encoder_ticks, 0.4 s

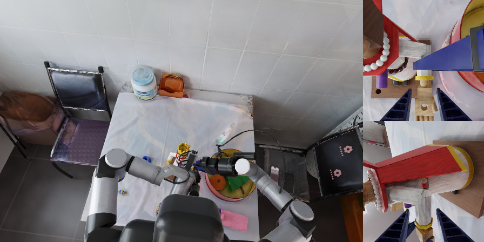R joints -49 -58 56 -90 -123 39 -70, 404 -46 149, 20 80 -56, -14 -54 -83, 39. L joints -84 33 -81 -116 44 84 -5, 369 -30 155, 52 -12 -85, -23 -97 0, 36. Camera 28 0 1264, 49 3 -87, 11 -99 2
1485,1384,2686,1020,650,2496,1251,39,1088,2419,1124,733,2551,3008,1990,36

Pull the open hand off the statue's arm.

1483,1396,2691,1027,658,2488,1250,0,1092,2415,1118,746,2543,2995,1998,0
